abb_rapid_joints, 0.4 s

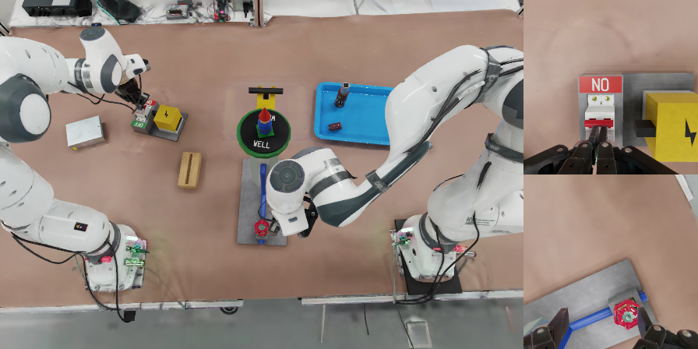R joints -5 31 93 -134 -40 124 -128, 38 -38 173, 1 0 -100, -89 45 -1, 72. L joints -15 9 7 -136 -3 145 12, 499 467 99, -1 0 -100, -29 -96 1, 0. Camera -194 11 1120, 37 1 -93, -3 -100 -2
T_ROB_R: MoveAbsJ [-5.5,30.6,92.9,-134.0,-40.1,124.0,-127.7], vmax, fine, tool0;
T_ROB_R: g_MoveTo 71.8;
T_ROB_L: MoveAbsJ [-14.9,9.0,7.2,-135.6,-3.2,144.9,12.3], vmax, fine, tool0;
T_ROB_L: g_MoveTo 0.5;

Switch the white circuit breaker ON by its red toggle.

T_ROB_R: g_MoveTo 72.5;
T_ROB_L: MoveAbsJ [-15.0,10.3,7.1,-135.0,-3.2,146.2,12.1], vmax, fine, tool0;
T_ROB_L: g_MoveTo 0.0;
